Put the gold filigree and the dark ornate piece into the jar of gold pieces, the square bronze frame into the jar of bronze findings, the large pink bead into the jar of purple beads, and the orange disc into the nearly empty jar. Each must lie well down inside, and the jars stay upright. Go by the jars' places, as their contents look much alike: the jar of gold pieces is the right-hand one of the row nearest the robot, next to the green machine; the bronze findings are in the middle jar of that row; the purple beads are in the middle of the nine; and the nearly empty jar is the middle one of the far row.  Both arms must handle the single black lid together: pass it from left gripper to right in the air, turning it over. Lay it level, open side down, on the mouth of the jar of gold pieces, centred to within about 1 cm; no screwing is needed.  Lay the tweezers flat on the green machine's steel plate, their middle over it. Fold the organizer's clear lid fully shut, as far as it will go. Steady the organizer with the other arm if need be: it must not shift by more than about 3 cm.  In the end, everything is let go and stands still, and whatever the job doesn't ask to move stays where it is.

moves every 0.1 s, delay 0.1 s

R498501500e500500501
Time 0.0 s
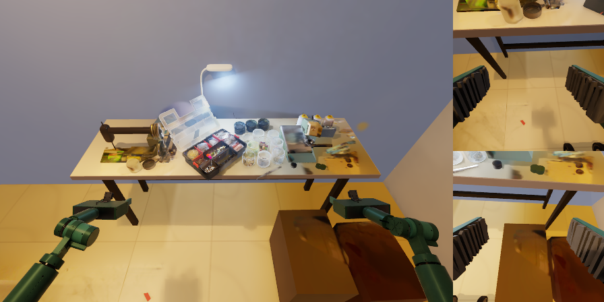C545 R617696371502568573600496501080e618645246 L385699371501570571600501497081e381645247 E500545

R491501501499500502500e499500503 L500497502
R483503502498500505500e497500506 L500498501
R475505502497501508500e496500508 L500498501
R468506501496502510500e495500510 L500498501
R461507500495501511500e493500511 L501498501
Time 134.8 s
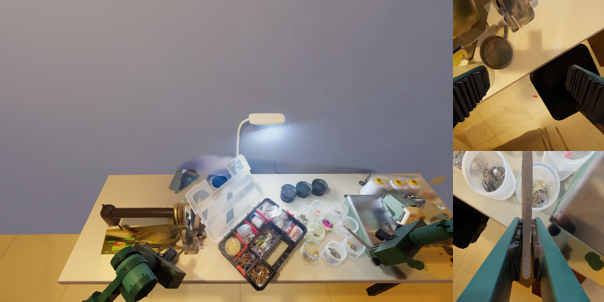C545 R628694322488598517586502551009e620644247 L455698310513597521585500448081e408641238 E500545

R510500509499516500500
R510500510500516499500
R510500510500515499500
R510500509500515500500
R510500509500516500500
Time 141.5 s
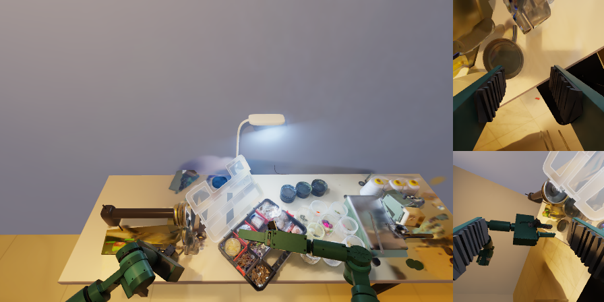C545 R513658322405516526525591532080e568634236 L452708317513597521586500448046e398643248 E500545

L499505503
L500506503e493500508
L500505503e492500509
L499504503
L499504502
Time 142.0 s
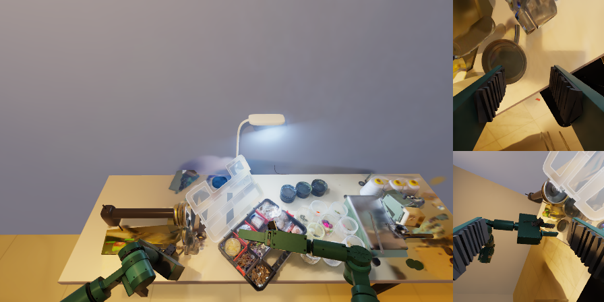C545 R513658322405516526525591532080e568634236 L452711318513597521586500448046e396643251 E500545

L500504502
L500504502
L500503502
L500503501
L500503501
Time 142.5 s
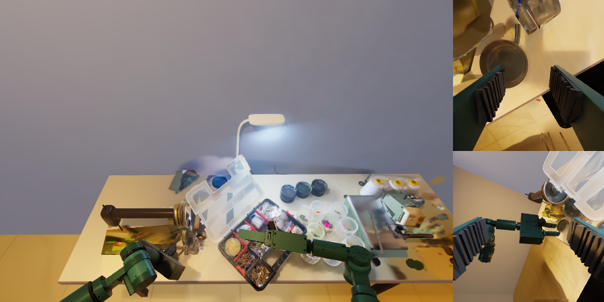C545 R513658322405516526525591532080e568634236 L452713319513597521586500448046e395643251 E500545

Le495499505
L500502501e495499506
L499503501
L500503501
L500503502
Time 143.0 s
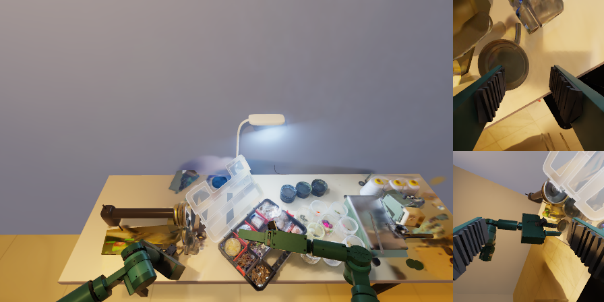C545 R513658322405516526525591532080e568634236 L452715320513597521586500448046e394643253 E500545

L500503502
L500503501
L500502501
hold
hold
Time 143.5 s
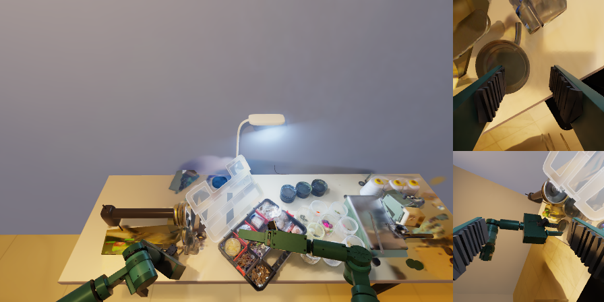C545 R513658322405516526525591532080e568634236 L452716320513597521586500448046e394643253 E500545

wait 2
L501504503500500500495
L501508505500500500495
L501508505500500500494
L501508504500500500494
L501508504500500500494
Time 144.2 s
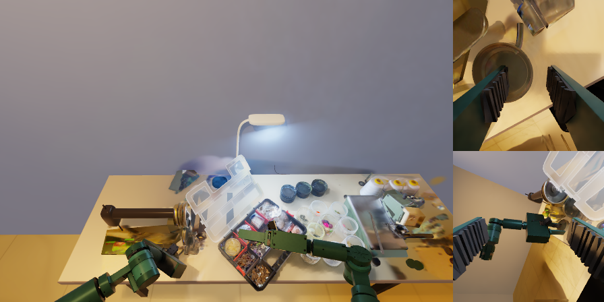C545 R513658322405516526525591532080e568634236 L452720322513597521586500448038e395643255 E500545

L500507504500500500494
L500507503500500500494
L500508503500500500494
L500505502500500500494
hold
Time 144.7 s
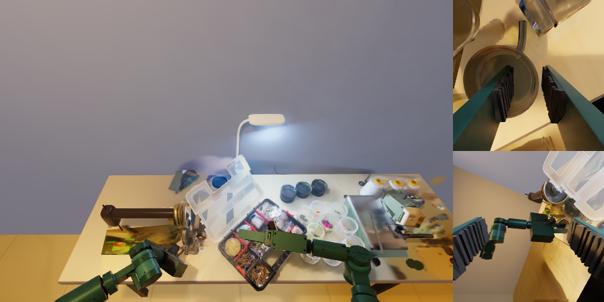C545 R513658322405516526525591532080e568634236 L452724324512597521586500448028e395643257 E500545

L500500499500500500494
L500500499500500500495
L500499500500500500494
L500499500500500500494
L500500500500500500494
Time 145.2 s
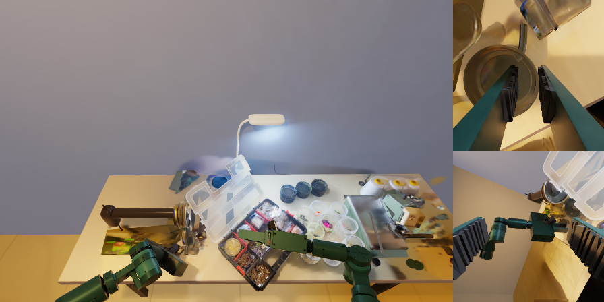C545 R513658322405516526525591532080e568634236 L452724324513597522586500448019e395643257 E500545

L500500500500500500494
L500499500500500500494
L500499500500500500495
L500500500500500500495
L500500500500500500495
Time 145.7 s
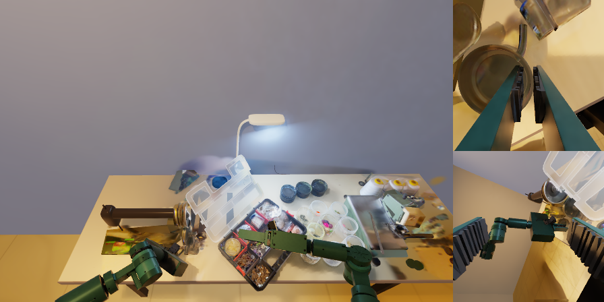C545 R513658322405516526525591532080e568634236 L452724324513597522586500448010e395643257 E500545

L500499500500500500495
L500500500500500500495
L501500500500500500495
L501495499500500500507
L500491497
L501490495
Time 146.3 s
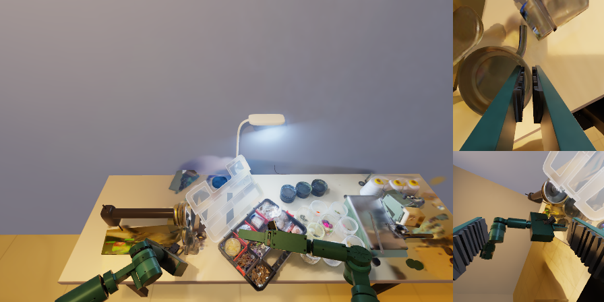C545 R513658322405516526525591532080e568634236 L452723324513597522586500448009e395643257 E500545

L501490493
L501488494
L501487495
L500487495e496499501
L500488495e495499501
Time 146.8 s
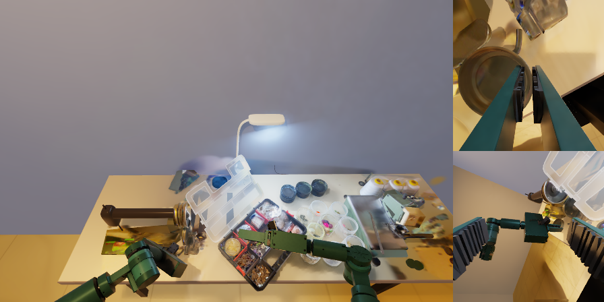C545 R513658322405516526525591532080e568634236 L453716322513597522586500449009e395643255 E500545

L499488496
L500487496
L500492497
L500498499
hold
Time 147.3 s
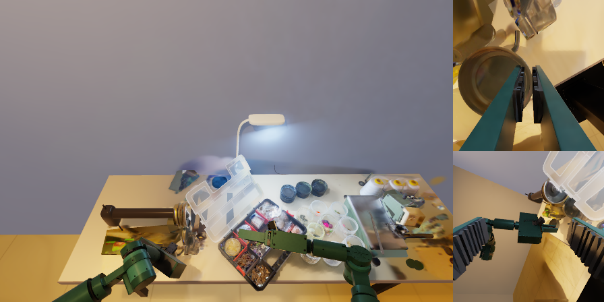C545 R513658322405516526525591532080e568634236 L453711320513597522586500449009e394643254 E500545

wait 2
L502501499499499499500e501500500
L505502497496496496500e503500501
L509504493491491492500e506500501
L516504490487486488500e509500502
L524502487483483485500e510500502
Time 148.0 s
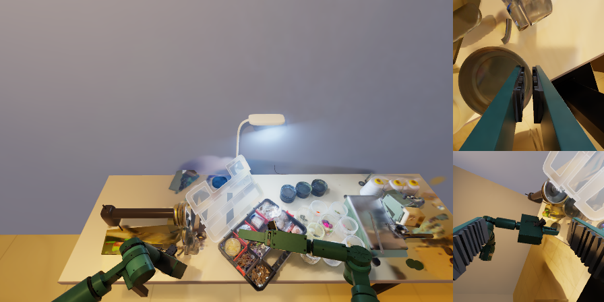C545 R513658322405516526525591532080e568634236 L455713316519597513590488458009e395643254 E500545

L531497486480480481500e513500502
L538490487478477478500e514500501
L544482489476476476500e515499501
L549473493474476473500e516499501
L550463499473476471500e517499501
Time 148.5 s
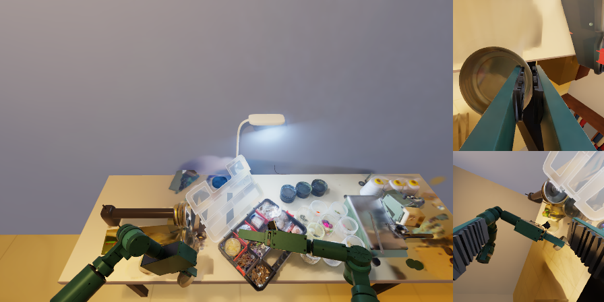C545 R513658322405516526525591532080e568634236 L475708309555583490583446511009e402643254 E500545

L548453506473476471500e517498500
L543446513473477470500e517498500
L535443519474479470500e517498500
L527443523476481472500e516497499
L518446525478483474500e514497499
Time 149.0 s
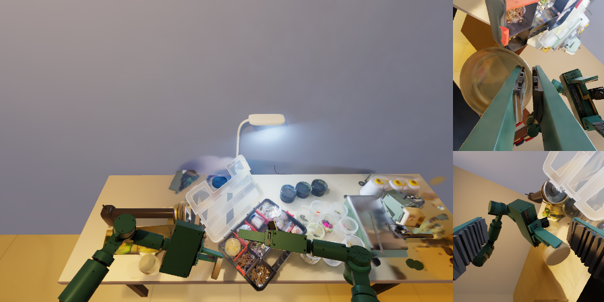C545 R513658322405516526525591532080e568634236 L498681315594534492529436571009e411642254 E500545

L510452525481486476500e513497499
L504461522485489480500e511497500
L501472517490493486500e507498500
L500484510494496492500e504499501
L500494504498498497500e502499499
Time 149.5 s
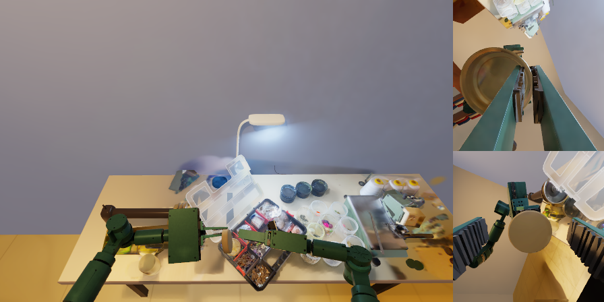C545 R513658322405516526525591532080e568634236 L502660326600499508492456590009e417641254 E500545

hold
hold
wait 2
R495500500
R491502499
R493501499e514505495
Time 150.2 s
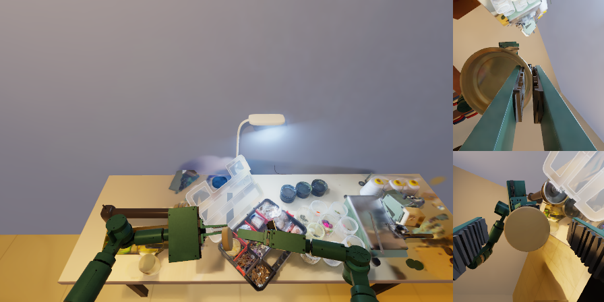C545 R512658322405516526525591532080e569634235 L502660327600498510490458590009e417641254 E500545

R494501499e518507494
R494503498
R494502499
R496500499e516505497
R496500500e522508497
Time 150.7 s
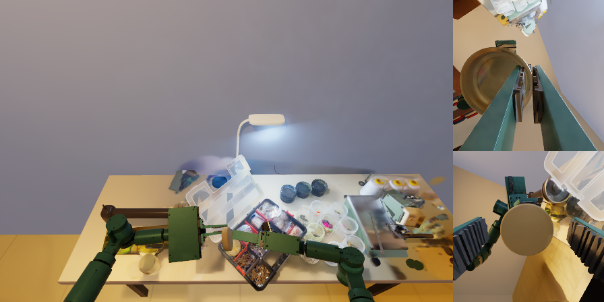C545 R508659321405516526525591532080e573636233 L502660327600498510490458590009e417641254 E500545

R496502499
R495501499
R495501500e516505500
R496501500e522507501
R497501499
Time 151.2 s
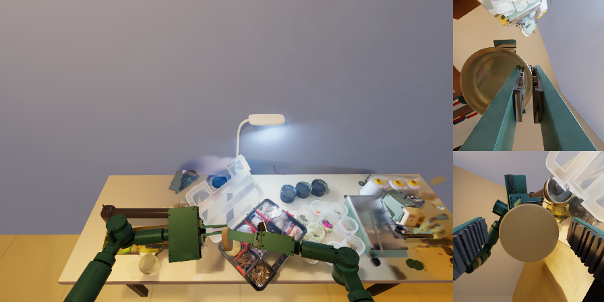C545 R505660322405516527525591533080e581638232 L502660327600498510490458590009e417641254 E500545

R497501499
R497501500e517504502
R497500500e522506503
R498501499
R497501500
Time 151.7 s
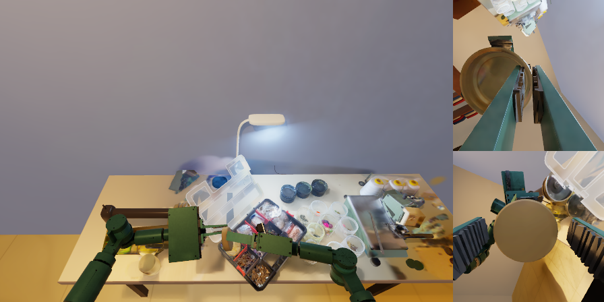C545 R504661321405517526525591532080e588640233 L502660327600498510490458590009e417641254 E500545

R497501500e511502503
R497500500e515503504
R497501500
R497501500
R497500500
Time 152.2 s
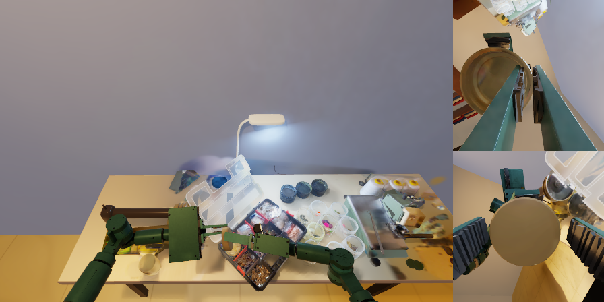C545 R502661321405517526525591532080e591641234 L502660327600498510490458590009e417641254 E500545

Re509501503
Re509502503
R501500499500500500495
R501500500500500500495
R500500500500500500494
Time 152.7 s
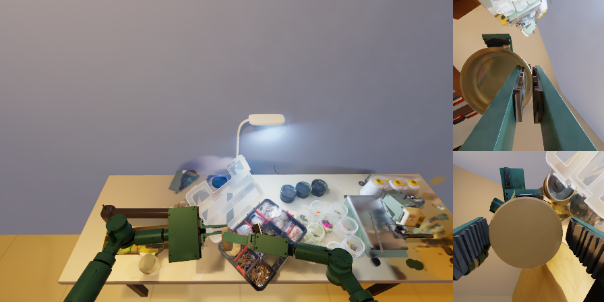C545 R502661321405517526525591532077e593641234 L502660327600498510490458590009e417641254 E500545

R500499500500500500494
R500499500500500500494
R500500500500500500494
R500500500500500500494
R500499500500500500494
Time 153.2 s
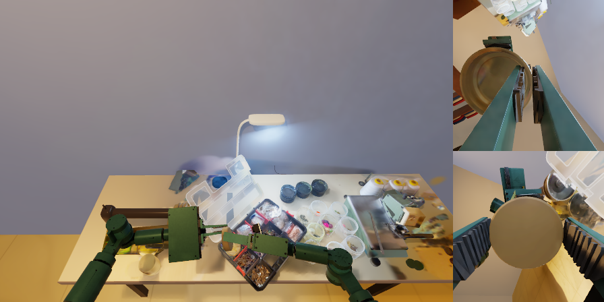C545 R502661321405517526525591532069e593641234 L502660327600498510490458590009e417641254 E500545

R500499500500500500495
R500500500500500500495
R500500500500500500507
hold
hold
hold
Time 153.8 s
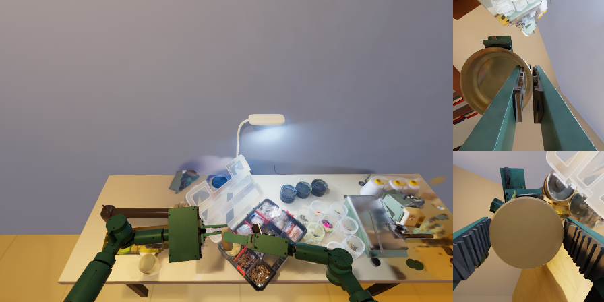C545 R502661321405517526525591532069e593641234 L502660327600498510490458590009e417641254 E500545

L500499500500500500518
L500499500500500500518
L500500500500500500511
Re506501502 Le492501501
R501499500e509501502 L498500500e487502501
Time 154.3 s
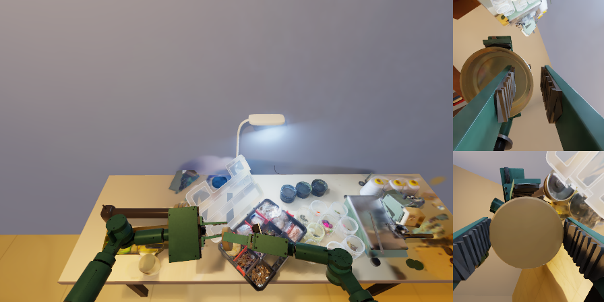C545 R502661321405516527525591532069e593641234 L502659327599497510490457590027e417641254 E500545

R503499500 L496501499
R503499500 L496501500
R502499500 L496501500
R502499500 L496501500e482503502
R502499500 L496500500e480503503
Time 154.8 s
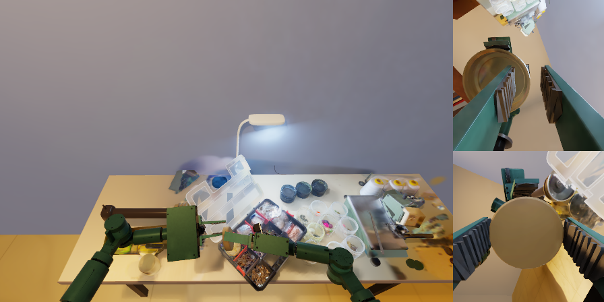C545 R502661321405516526525591533069e595642235 L500659327599497510490457590027e413642255 E500545

Re511501503 L496501499
R502499500e512501503 L498501500499500500540
R502499500 L497501500499500500540
R502499500 L496501500500500500540e485501503
R502499500 L497501500500500500532e483501503
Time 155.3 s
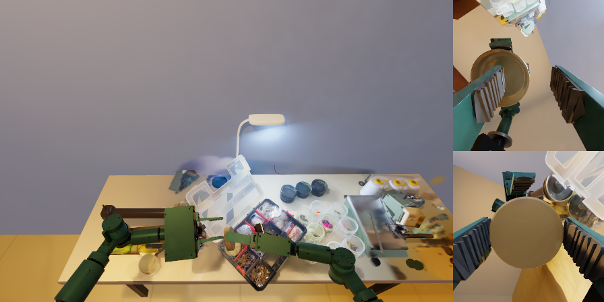C545 R503661321405517526525591533069e598642235 L499659328599497510490457590053e408643255 E500545

R502499500 L496501499500500500521
R502499500 L496501499500500500510
R502499500 L497501500
hold
Le493500502
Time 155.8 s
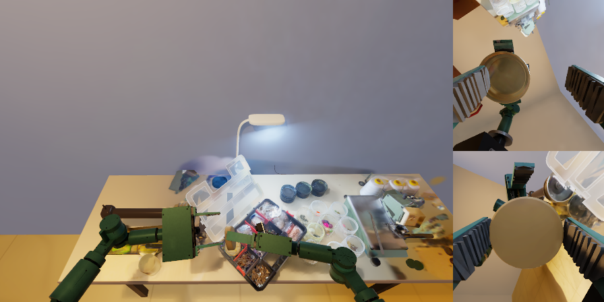C545 R504660321405516526525591533069e598642235 L497660328599497510490457590080e404643256 E500545

Le493500502
hold
hold
hold
hold
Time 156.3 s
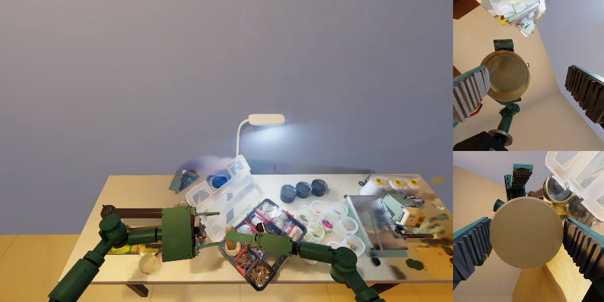C545 R504660321405516526525591533069e599642236 L497660328599497510490457590080e403643256 E500545

hold
hold
hold
R505505499502498497500e505500502
R519521497509494490500e519502508
R540539495516489482500e536503514
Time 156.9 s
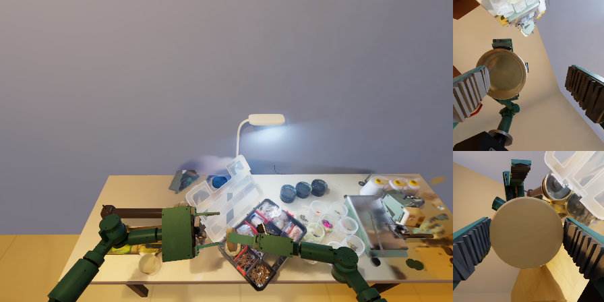C545 R506663320405519524527589536069e603642237 L497660328599497510490457590080e403643256 E500545

R563554497521483475500e550501521
R584561501525478469500e560496528
R605559508526475466500e568490532
R623551515525472464500e570482535
R633536521522471464500e568474536
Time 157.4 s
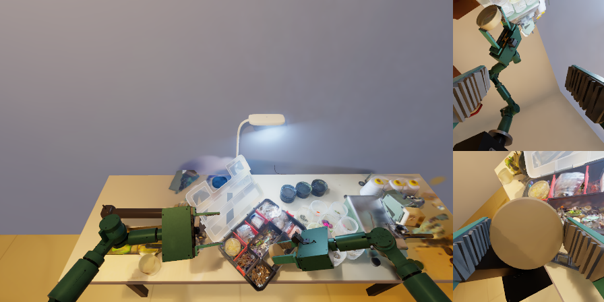C545 R550692320421562506540543581069e631640249 L497660327599497510490457590080e403643256 E500545

R633518525518472465500e563468535
R625502527514475468500e554465532
R608491525510479473500e543466526
R582486519506484480500e531472520
R548488512503491488500e518482512
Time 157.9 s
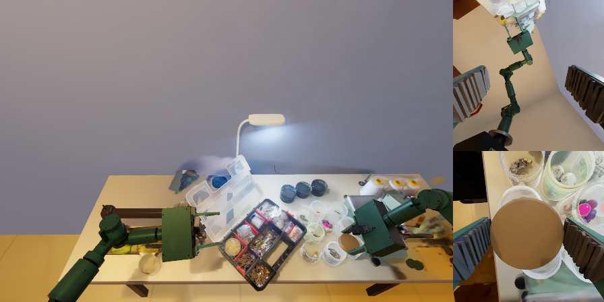C545 R614697332467595500507502600069e660625265 L497660327599497510490457590080e403643256 E500545

R517495505501497496500e506493505
R503499501
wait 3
R500501500
R500503500
R500504500
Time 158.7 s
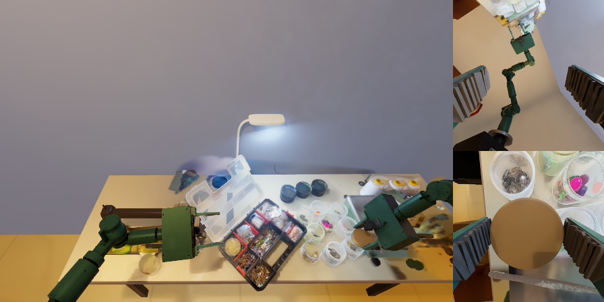C545 R622695334474597500502500600069e664621268 L497660327599497510490457590080e403643256 E500545

R500504500
R500503500
R500503500
R500504500
R500504500
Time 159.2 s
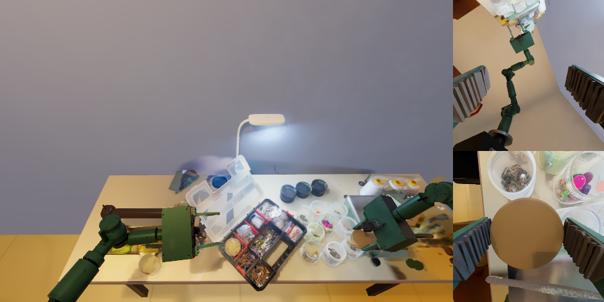C545 R622697334474597500502500600069e663622267 L497660327599497510490457590080e403643256 E500545

R500503500
R500503500
R500504500
R500504500
R500502500
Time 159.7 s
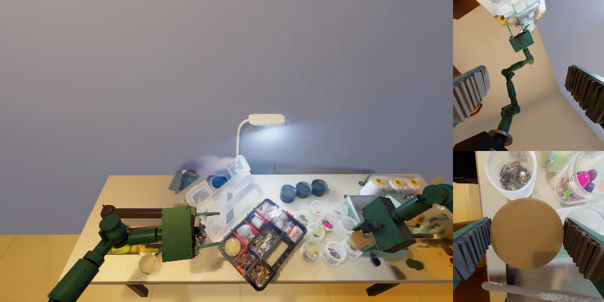C545 R622699334474597500502500600069e662623267 L497660327599497510490457590080e403643256 E500545

hold
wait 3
R499505501
R497510501
R497512501
R499512500
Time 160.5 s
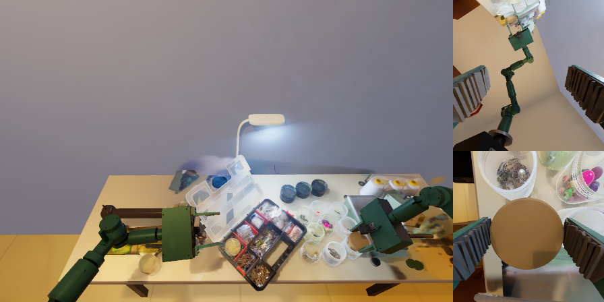C545 R622703334474597500502500600069e661624267 L497660327599497510490457590080e403643256 E500545

R500507500
R500503500
R500502500
R500502500
hold
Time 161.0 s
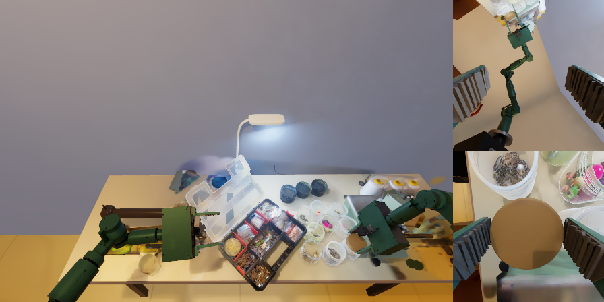C545 R622706334474597500502500600069e659625267 L497660327599497510490457590080e403643256 E500545

hold
R500500500500500500514
R500499500500500500512
R500499500500501500506
hold
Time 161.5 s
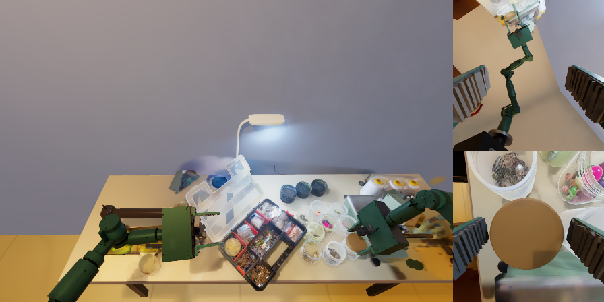C545 R621706334474596500502500600080e659625267 L497660327599497510490457590080e403643256 E500545

hold
hold
R500494500
R500489500
R500487500
R500487500
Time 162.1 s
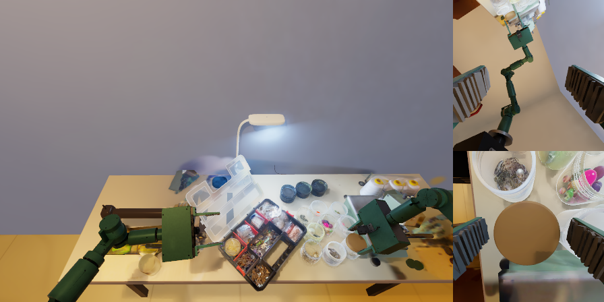C545 R621703334474596500502500600080e660624267 L497660327599497510490457590080e403643256 E500545

R500487500
R500487500
R501487500
R501487500
R500488500
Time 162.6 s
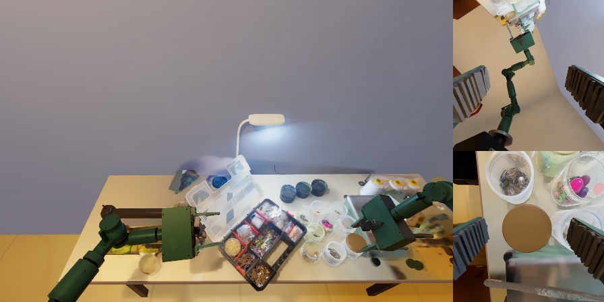C545 R621696334474596500502500600080e663622268 L497660327599497510490457590080e403643256 E500545

R500488500
R500492500
R500498500
hold
hold
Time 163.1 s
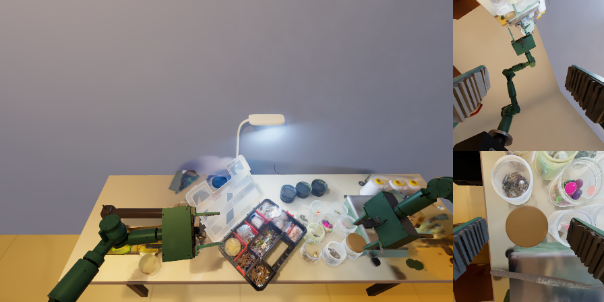C545 R621692334474596501502500600080e664621268 L497660327599497510490457590080e403643257 E500545

L503498499502502501500e500499505
L511493496510508504500e500498516
L520487493519514507500e501495531
L525485492527520511500e503492543
L523489492534525515500e504486554
L516494496540527518500e504480561
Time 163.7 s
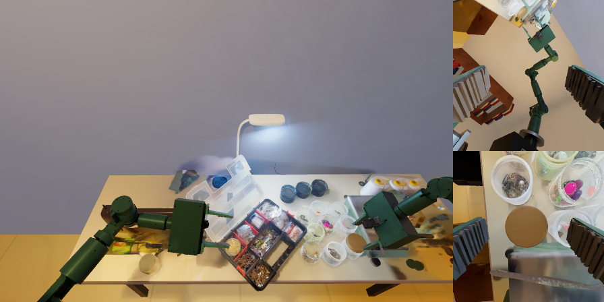C545 R621692334474596501502500600080e664621268 L505657323598511486518431570080e403640271 E500545

L505501505544528521500e503473564
L493506519545529523500e504465565
L480507535545528526500e505458564
L468502549544525528500e504454558
L460494561541522528500e502452551
